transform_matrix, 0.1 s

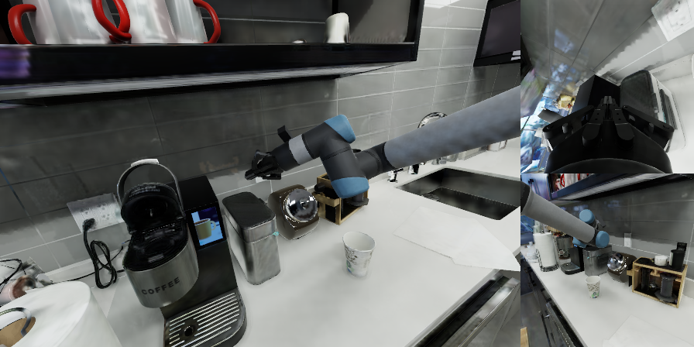R 700 402 504, 57 71 -42, 18 -60 -78, 1. Camera 161 547 702, 90 -29 -34, -35 -93 -12
matrix: 0.801 0.177 0.572 0.700 -0.372 -0.602 0.707 0.402 0.469 -0.779 -0.416 0.504; gripper: 0.001

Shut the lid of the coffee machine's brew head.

matrix: 0.841 0.291 0.456 0.706 -0.274 -0.496 0.824 0.458 0.466 -0.818 -0.338 0.538; gripper: 0.000
